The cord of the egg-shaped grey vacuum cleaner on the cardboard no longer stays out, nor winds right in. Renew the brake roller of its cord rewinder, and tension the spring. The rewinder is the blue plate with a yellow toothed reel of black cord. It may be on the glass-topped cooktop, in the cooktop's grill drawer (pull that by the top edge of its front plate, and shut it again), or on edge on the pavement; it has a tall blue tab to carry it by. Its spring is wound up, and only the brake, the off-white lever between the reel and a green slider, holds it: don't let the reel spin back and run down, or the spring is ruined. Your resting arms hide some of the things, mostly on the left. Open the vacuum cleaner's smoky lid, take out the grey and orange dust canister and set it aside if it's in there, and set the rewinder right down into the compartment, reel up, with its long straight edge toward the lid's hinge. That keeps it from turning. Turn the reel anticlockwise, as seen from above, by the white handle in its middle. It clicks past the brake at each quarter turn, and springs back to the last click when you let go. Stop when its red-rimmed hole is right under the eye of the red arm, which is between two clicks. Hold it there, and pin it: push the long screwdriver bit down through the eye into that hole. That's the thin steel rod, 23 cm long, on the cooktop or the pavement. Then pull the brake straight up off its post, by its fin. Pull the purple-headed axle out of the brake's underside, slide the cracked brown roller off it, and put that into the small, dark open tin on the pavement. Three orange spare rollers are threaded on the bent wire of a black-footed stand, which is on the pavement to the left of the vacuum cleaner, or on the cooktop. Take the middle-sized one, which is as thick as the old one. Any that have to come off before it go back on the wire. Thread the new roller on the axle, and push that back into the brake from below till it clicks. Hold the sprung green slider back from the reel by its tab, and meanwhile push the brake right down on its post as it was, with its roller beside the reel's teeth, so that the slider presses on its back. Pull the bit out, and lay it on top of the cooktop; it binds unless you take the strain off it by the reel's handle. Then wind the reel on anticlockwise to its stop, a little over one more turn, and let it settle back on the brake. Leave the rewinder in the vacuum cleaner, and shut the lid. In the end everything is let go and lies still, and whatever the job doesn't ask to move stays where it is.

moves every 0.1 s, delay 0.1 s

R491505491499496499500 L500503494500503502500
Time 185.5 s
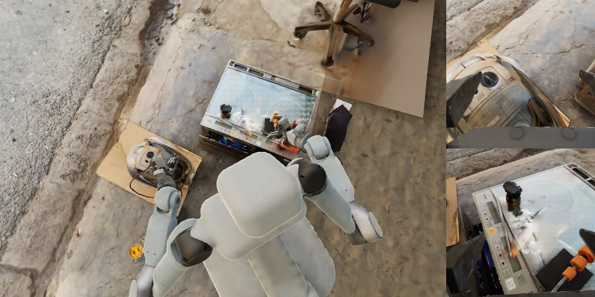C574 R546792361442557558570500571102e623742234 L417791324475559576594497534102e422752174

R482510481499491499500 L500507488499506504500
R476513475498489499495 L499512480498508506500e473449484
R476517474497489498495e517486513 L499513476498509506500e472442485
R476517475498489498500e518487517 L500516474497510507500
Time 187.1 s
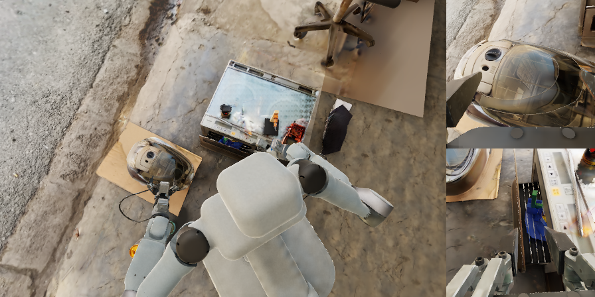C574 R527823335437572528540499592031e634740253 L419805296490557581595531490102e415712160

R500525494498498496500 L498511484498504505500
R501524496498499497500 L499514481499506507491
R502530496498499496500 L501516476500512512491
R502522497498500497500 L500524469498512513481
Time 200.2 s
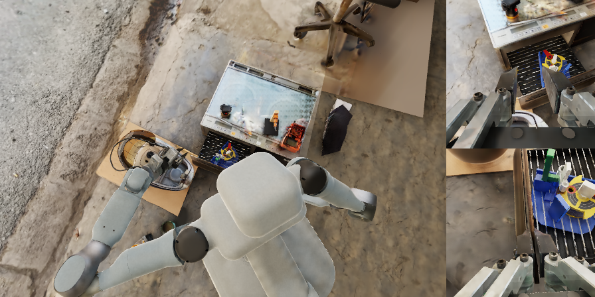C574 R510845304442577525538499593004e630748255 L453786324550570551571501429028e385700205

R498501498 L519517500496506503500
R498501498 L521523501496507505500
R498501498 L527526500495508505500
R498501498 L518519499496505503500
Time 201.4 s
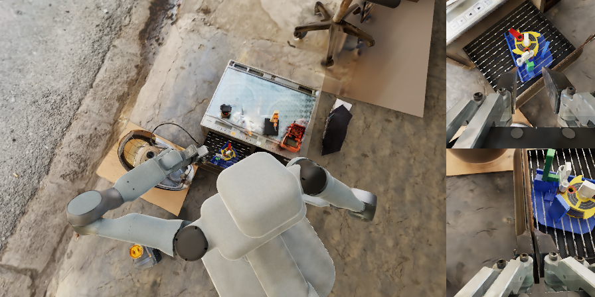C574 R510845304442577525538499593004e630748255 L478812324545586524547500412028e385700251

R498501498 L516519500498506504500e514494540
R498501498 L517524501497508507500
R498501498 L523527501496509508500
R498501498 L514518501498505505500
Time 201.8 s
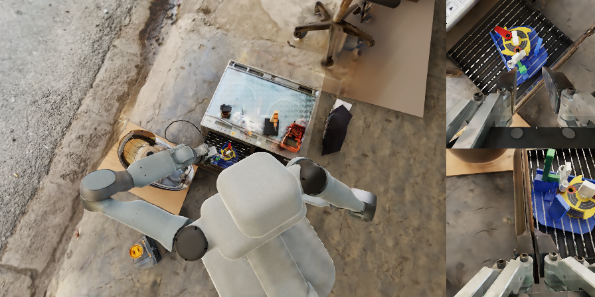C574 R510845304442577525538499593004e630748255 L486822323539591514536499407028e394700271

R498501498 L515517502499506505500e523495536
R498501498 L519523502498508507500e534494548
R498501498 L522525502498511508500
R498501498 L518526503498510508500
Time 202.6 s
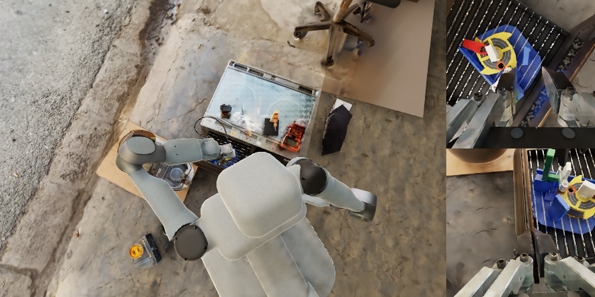C574 R510845304442577525538499593004e630748255 L500838323525597502515498401028e416703298

R498501498 L505508502500502503500
R498501498 L506509500499503503500
R498501498 L507508500499503502500
R498501498 L505507501500502502500
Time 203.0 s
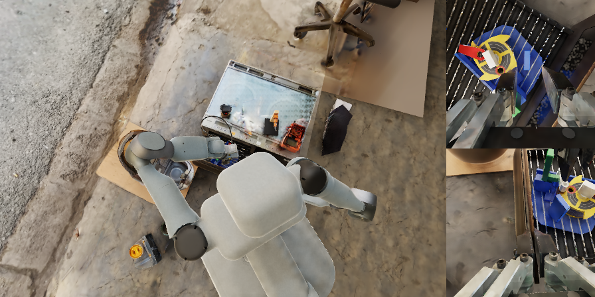C574 R510845304442577525538499593004e630748255 L503842324521598500511498401028e423705302

R498501498 L504506500500502502500
R498501498 L505506500500502502500
R498501498 L505506500500502502500
R498501498 L504505500
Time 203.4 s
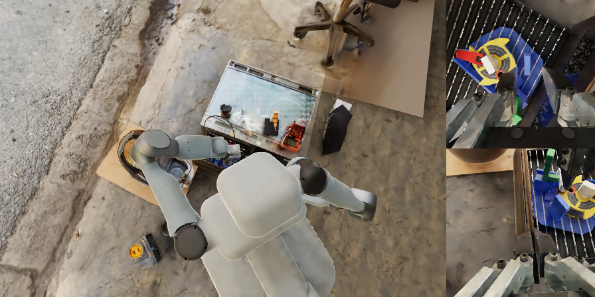C574 R510845304442577525538499593004e630748255 L504844324518598500509498400028e426706304

R498501498 L502503500
R498501498
R498501498
R498501498
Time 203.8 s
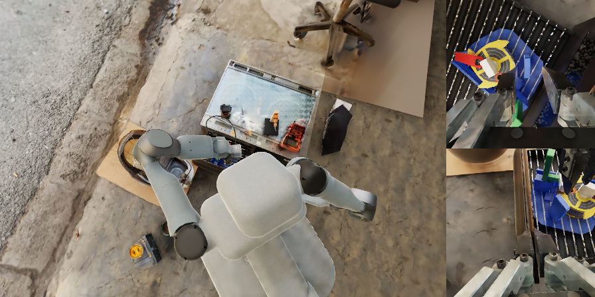C574 R510845304442577525538499593004e630748255 L505845324518598500509498400028e427707305

R498501498
R498501498
R498501498
R498501498
R498501498
R498501498
R498501498
R498501498
R498501498
R498501498 L500504500
R498501498 L500508500
R498501498 L500516500
R498501498 L501521500499501500500
R498501498 L500515500
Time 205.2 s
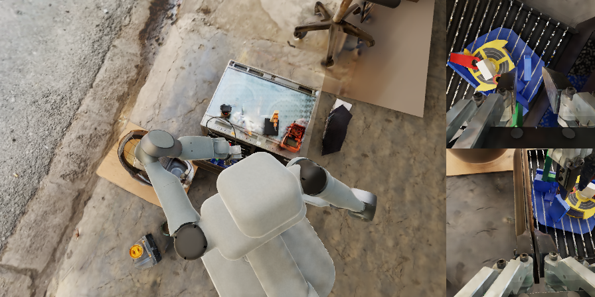C574 R510845304442577525538499593004e630748255 L505850323518598499508498400028e428710305

R498501498 L500512501
R498501498 L500513501
R498501498 L501513498
R498501498 L502510499
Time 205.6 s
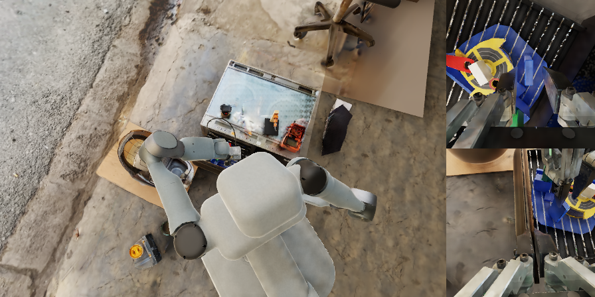C574 R510845304442577525538499593004e630748255 L505856324517599499508497400028e430715305

R498501498 L502508500
R498501498 L501507500
R498501498 L501507500
R498501498 L501504500
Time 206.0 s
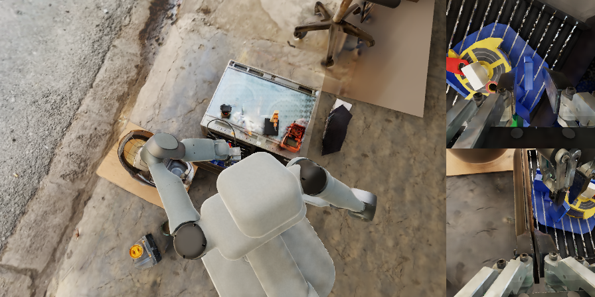C574 R510845304442577525538499593004e630748255 L505859324517598499508497400028e430718305

R498501498 L502504499
R498501498 L502505500
R498501498 L502503500500500499473
R498501498 L501500500500500499473
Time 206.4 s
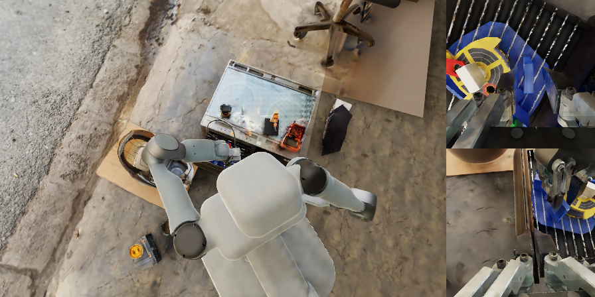C574 R510845304442577525538499593004e630748255 L505860323517598499508497400017e430719305

R498501498 L501499500500500499484
R498501498 L501499500500500499491
R498501498 L501499500500500500491
R498501498 L501499500500500500491
R498501498
R498501498
R498501498
R498501498
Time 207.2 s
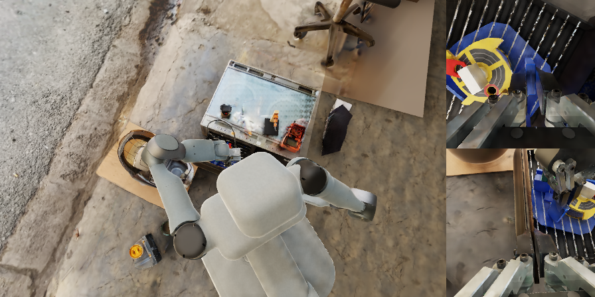C574 R510845304442577525538499593004e630748255 L505860323518598499507497400010e430719305

R498501498
R498501498
R498501498
R498501499
R498501499
R498501498
R498501498
R498501499
R498501499
R498501498 L500497500
R498501498 L500493500
R498501499 L500492502500496500491
R498501499 L499493503500492500491
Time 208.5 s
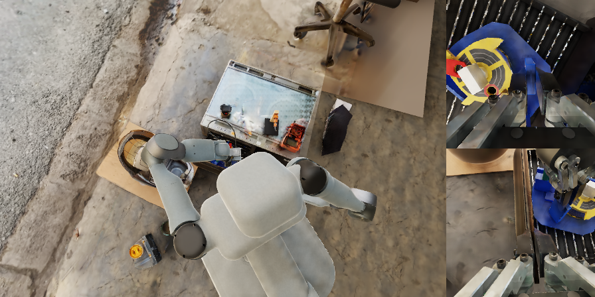C574 R510845304442577525538499593004e630748255 L505858324517598499510497400010e429719304

R498501498 L500496503500490499491
R498501498 L502498501500490499491e499499500
R498501499 L502498500499489500491e503496502
R498501499 L501497501500490500491
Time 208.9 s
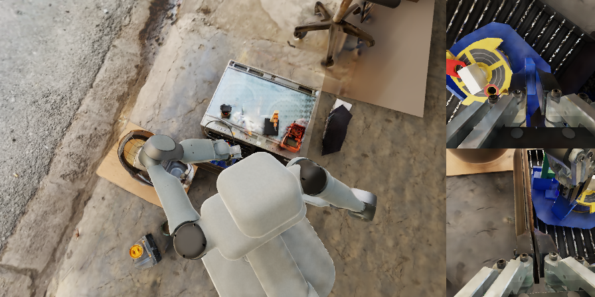C574 R510845304442577525538499593004e630748255 L506856326518598502525497403010e428719304

R498501498 L500498502500492500491
R498501498 L501499500500494500491e504495503
R498501499 L501500499500497500491e506493505
R498501499
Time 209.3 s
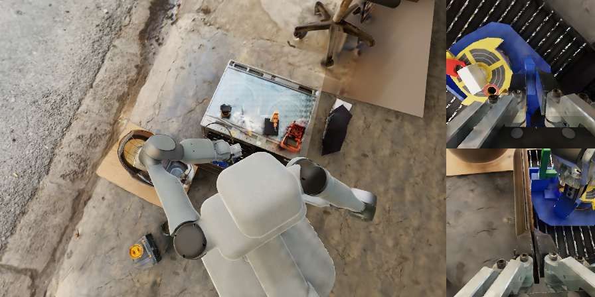C574 R510845304442577525538499593004e630748255 L506856327517598504534498406010e428718304

R498501498 L498501500
R498501498
R498501499
R498501499
R498501498
R498501498
R498501499
R498501499
R498501499
R498501499
R498501498
R498501498 L500497499
R498501499 L500494499
R498501499 L500488500
R498501499 L500484500e502480504
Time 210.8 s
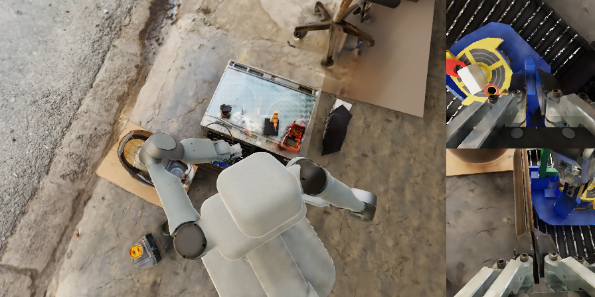C574 R510845304442577525538499593004e630748255 L506853326517598504534498406010e428714305

R498501499 L500479500e502475504
R498501498 L500477500
R498501499 L500475499
R498501499 L500474500
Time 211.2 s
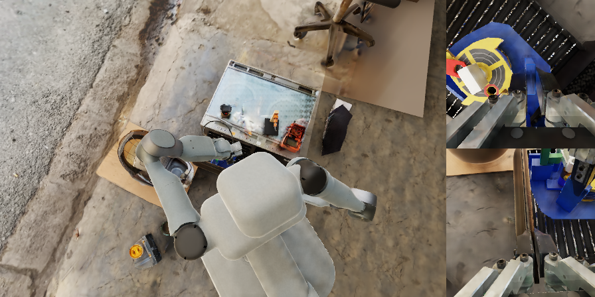C574 R510845304442577525538499593004e630748255 L506845326517598504534498406010e428707305

R498501499 L500474500
R498501499 L501474500
R498501499 L501474500e499476499
R498501499 L501474500e500474499
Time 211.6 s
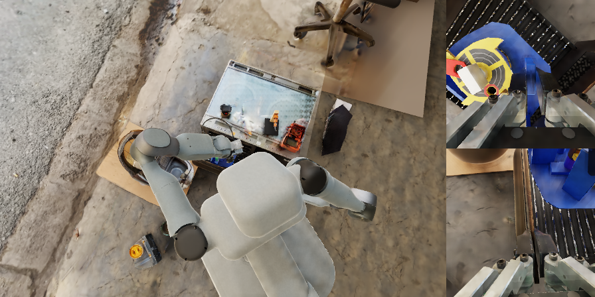C574 R510845304442577525538499593004e631749255 L506834327517598504534498406010e426698304

R499501499500499501514 L500475500
L501475499
R501501499500500500507 L500474499
R502501499 L501474500
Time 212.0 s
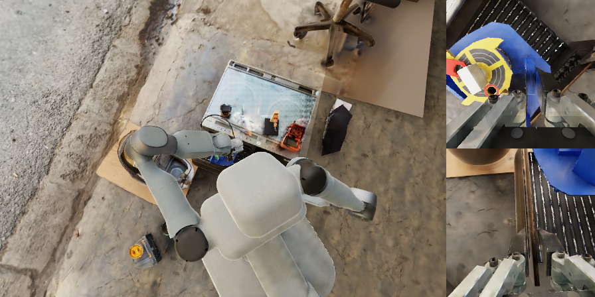C574 R510845304441577525537499593016e631749256 L506825326517598504534498406010e426690303

R502501499499500500504 L501471500e503468495
R502501500 L501467500e505463494
R502495501 L491470498
R501489500 L482474495
